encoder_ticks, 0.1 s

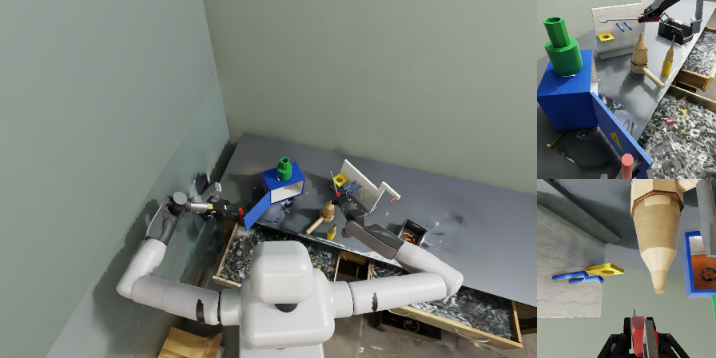R joints 45 83 -58 -126 -77 -21 44, 483 -296 213, 82 1 -58, -1 100 0, 18. L joints -58 69 65 -89 -47 13 -62, 452 191 196, 16 -78 -61, -98 -20 0, 48. Camera -161 42 1340, 56 -2 -83, -6 -100 -2
2564,2996,1389,617,1174,1807,2552,18,1389,2828,2786,1030,1513,2196,1338,48

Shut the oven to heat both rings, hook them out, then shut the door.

2564,2996,1389,617,1174,1807,2552,0,1396,2809,2792,1027,1517,2201,1357,48
